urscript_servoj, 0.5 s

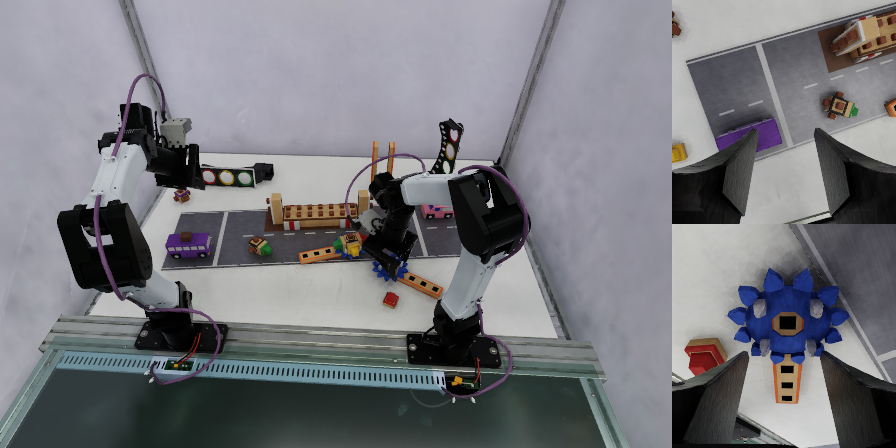R joints 29 87 53 -49 -5 -30, 213 -190 41, 6 13 -99, 86 -50 -2, 65. L joints 15 66 67 -48 23 13, 296 324 221, 69 -23 -69, -18 -97 13, 51. Camera -459 -83 819, 72 5 -69, 6 -100 -1
servoj([0.5068, 1.5246, 0.9239, -0.8511, -0.0876, -0.5266]) # right
rq_move(66) # right
servoj([0.2600, 1.1588, 1.1624, -0.8425, 0.4073, 0.2327]) # left
rq_move(106) # left

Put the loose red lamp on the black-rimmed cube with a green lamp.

servoj([0.3245, 1.3808, 1.1050, -1.0202, -0.1683, -0.5278]) # right
rq_move(67) # right
servoj([0.0577, 1.2862, 1.2130, -0.9732, 0.1760, -0.2013]) # left
